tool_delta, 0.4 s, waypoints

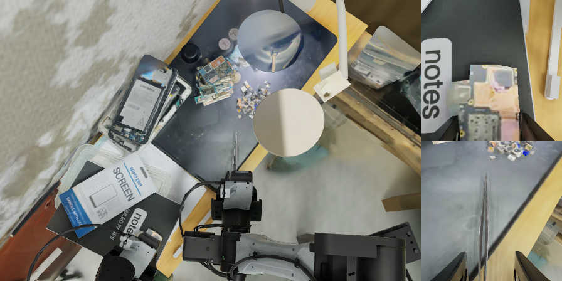R 57 932 90, 6 51 86, 100 -8 -3, 37. L -141 914 -67, 27 83 49, 88 0 -48, 47. Camera 960, 0 98 18, 100 0 0

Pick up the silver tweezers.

R499497507499505499499 L500500500500500500489
